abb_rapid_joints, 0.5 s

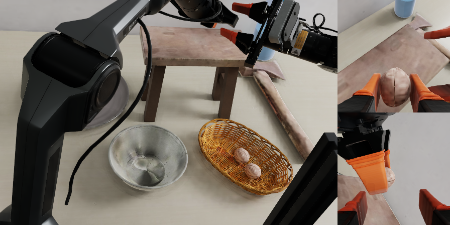R joints 0 100 -59 -66 -55 19, 406 -67 291, 53 85 -2, 73 -43 53, 58. L joints -35 106 -105 -9 47 8, 418 -14 286, 54 -48 -69, -64 -77 3, 31. Camera -263 201 704, 68 -18 -71, -11 -98 14
T_ROB_R: MoveAbsJ [-0.2,99.6,-58.7,-66.5,-54.8,19.3], vmax, fine, tool0;
T_ROB_R: g_MoveTo 58.1;
T_ROB_L: MoveAbsJ [-34.6,106.4,-104.6,-9.2,47.3,7.6], vmax, fine, tool0;
T_ROB_L: g_MoveTo 31.2;

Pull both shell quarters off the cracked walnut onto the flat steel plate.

T_ROB_R: MoveAbsJ [1.5,100.9,-58.0,-65.8,-56.3,22.1], vmax, fine, tool0;
T_ROB_R: g_MoveTo 58.4;
T_ROB_L: g_MoveTo 24.9;
